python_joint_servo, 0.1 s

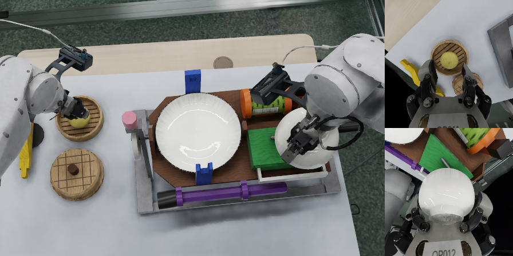R joints 28 -51 -26 -99 21 14 83, 407 -171 232, 0 0 -100, 65 -76 0, 119. L joints 21 -54 -6 -53 11 -18 -58, 578 304 64, 23 -15 -96, -53 -85 0, 60. Camera 129 62 1014, 37 -3 -93, -7 -100 0
right.servo_j([0.482, -0.897, -0.462, -1.720, 0.363, 0.244, 1.454])
right.gripper.move(0.119)
left.servo_j([0.363, -0.941, -0.104, -0.917, 0.199, -0.313, -1.018])
left.gripper.move(0.060)

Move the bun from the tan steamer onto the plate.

right.gripper.move(0.078)
left.servo_j([0.366, -0.945, -0.103, -0.913, 0.203, -0.316, -1.017])
left.gripper.move(0.062)
